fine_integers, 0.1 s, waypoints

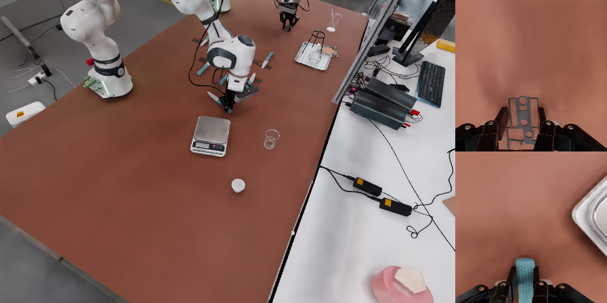R 527 -361 16, -9 -5 -99, -41 -91 8, 23. L 507 562 12, 4 0 -100, -98 18 -4, 42. Camera 866 -1163 848, -21 55 -81, 88 46 8
52720,-36069,1566,30011,-6512,-1223,2303,50652,56162,1152,-19994,23884,-415,4191

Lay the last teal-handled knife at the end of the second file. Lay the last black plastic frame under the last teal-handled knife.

52707,-36040,1566,30016,-6648,-1340,1,50475,56190,943,-19917,23999,-351,198
